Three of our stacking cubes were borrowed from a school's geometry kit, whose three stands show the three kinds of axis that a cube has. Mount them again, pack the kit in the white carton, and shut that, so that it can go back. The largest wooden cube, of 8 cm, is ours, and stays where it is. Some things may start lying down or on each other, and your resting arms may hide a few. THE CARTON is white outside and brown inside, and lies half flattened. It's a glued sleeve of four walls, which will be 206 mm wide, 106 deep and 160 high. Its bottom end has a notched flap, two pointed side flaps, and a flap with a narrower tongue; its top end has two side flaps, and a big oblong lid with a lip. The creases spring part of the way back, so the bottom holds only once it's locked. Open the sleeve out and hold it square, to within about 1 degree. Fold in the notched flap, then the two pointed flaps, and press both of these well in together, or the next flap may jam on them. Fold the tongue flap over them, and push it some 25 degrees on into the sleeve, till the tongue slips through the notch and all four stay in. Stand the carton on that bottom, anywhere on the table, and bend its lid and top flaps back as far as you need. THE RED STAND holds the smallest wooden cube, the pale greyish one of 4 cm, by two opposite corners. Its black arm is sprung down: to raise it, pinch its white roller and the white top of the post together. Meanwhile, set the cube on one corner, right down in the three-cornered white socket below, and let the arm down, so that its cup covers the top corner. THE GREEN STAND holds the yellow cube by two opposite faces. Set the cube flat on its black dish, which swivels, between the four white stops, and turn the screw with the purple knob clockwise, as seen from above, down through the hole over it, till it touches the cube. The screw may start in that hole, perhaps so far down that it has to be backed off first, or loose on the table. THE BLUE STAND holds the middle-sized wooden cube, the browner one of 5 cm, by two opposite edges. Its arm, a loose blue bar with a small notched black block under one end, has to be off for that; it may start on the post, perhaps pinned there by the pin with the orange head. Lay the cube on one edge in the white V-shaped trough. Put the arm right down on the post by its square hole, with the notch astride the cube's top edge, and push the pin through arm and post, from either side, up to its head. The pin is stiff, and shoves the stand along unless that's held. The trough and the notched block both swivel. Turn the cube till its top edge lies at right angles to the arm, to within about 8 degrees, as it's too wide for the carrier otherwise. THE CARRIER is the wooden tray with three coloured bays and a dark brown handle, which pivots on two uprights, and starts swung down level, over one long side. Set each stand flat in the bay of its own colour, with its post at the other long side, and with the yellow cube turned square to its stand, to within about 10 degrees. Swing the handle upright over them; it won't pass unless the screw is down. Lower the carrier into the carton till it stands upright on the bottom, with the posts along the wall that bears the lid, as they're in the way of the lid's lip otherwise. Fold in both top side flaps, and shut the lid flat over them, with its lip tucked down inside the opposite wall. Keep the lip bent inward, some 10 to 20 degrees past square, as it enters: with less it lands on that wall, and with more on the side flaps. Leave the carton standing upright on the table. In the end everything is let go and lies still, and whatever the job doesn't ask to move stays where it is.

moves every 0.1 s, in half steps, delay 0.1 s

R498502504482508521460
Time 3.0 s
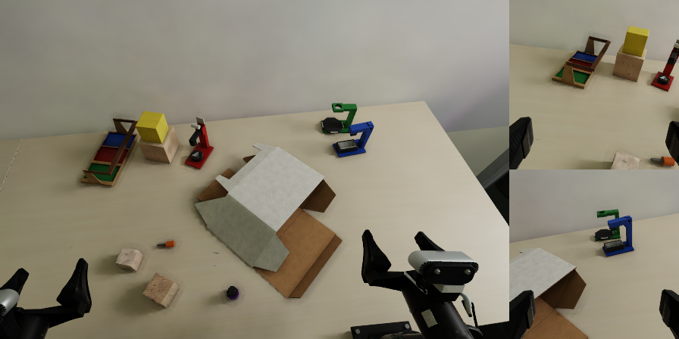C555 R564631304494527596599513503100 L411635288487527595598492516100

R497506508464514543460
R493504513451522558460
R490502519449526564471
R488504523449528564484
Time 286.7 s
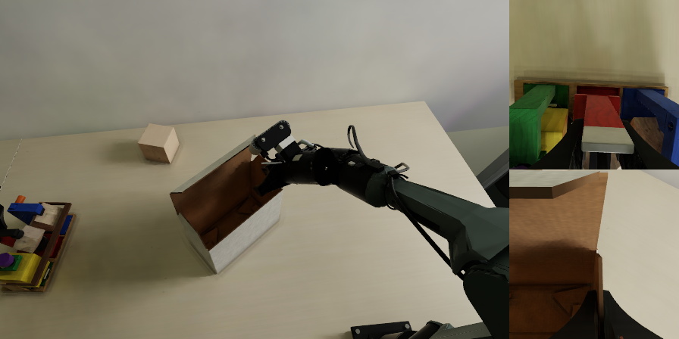C555 R506639345456575549573498568002 L358656314482598504498496600024

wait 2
L498516504
L498530506
L498530506
L498518504
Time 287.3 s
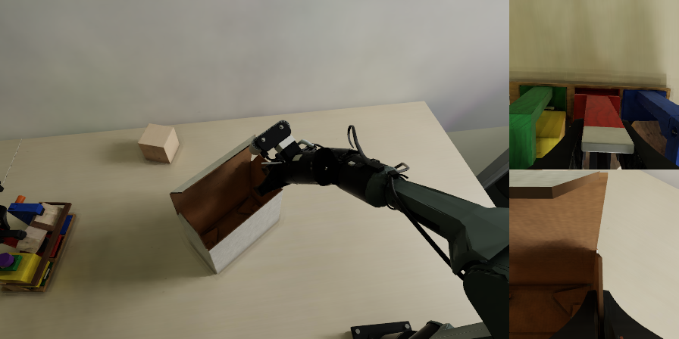C555 R506639345456575549573498568002 L358659314482598504498496600024

L498506504
hold
hold
L498496500
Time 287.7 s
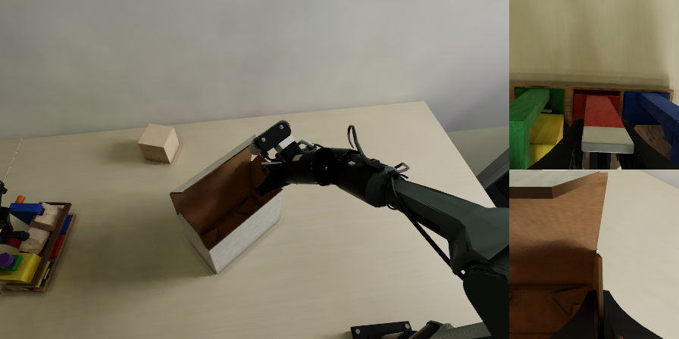C555 R506639345456575549573498568002 L358661314482598504499496600024

L498496500
L494496500
L490496497
L486496497
L486494497
L488494499
L492496499
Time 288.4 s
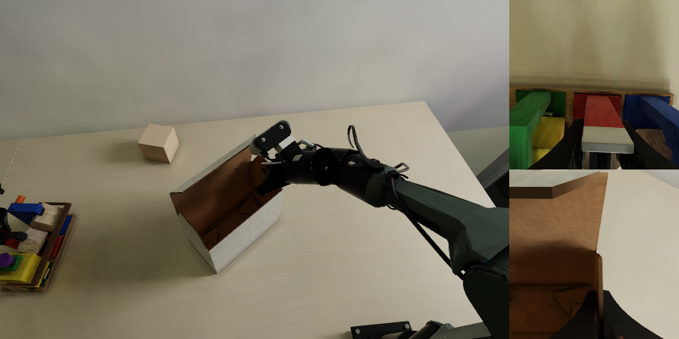C555 R506639345456575549573498568002 L357661314482598504498495600024

L498498502496500506490
L504500504493500509490
L506502504491500515490
L510502505491500517490
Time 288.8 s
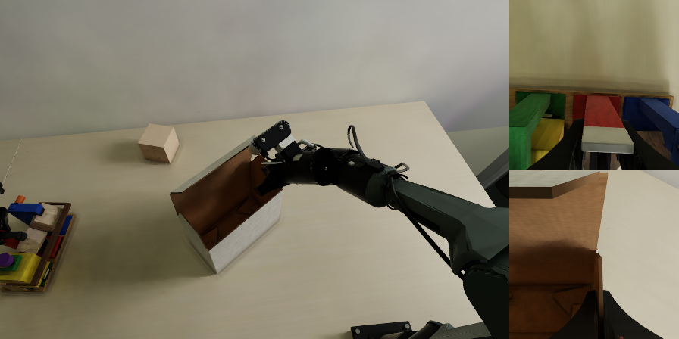C555 R506639345456575549573498568002 L357661314480598503497497600024

L508504503493500513490
L506504502495500508490
L502504500
hold
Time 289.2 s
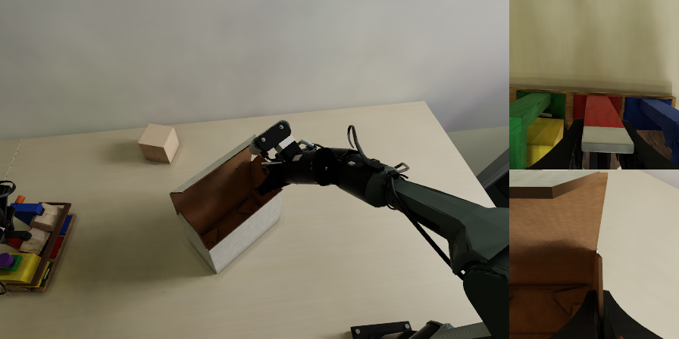C555 R506639345456575549573498568002 L358662315474597500497499600024

hold
hold
L500490500500500500490
L500476498500500498490
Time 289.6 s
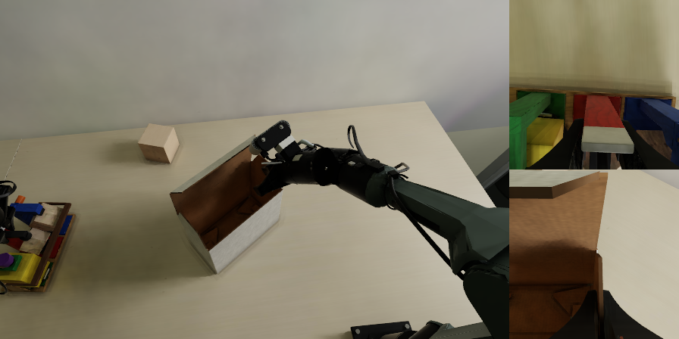C555 R506639345456575549573498568002 L358662315474597500497500600024

L498470498505500486490
L496462500512500475490
L496466502512500479490
L498474502507500489490
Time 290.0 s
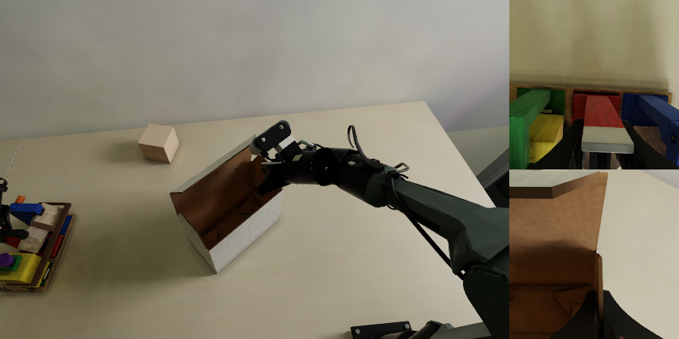C555 R506639345456575549573498568002 L358660315481598502497497600024

L500482502
L500482502
L500484502
L500484504
